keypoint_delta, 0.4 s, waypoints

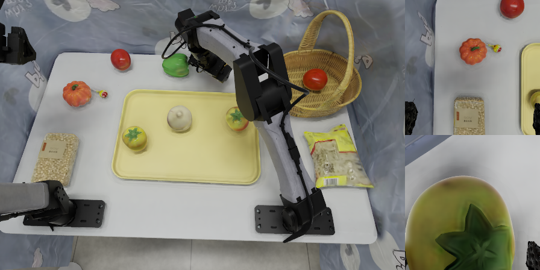R 43 692 561, 28 92 27, 78 -6 -62, 94. L -395 409 375, 0 89 46, 100 2 -4, 94. Camera 724, 0 90 43, 100 0 0

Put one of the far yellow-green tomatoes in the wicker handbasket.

R505509508503494505493502511 L500500500
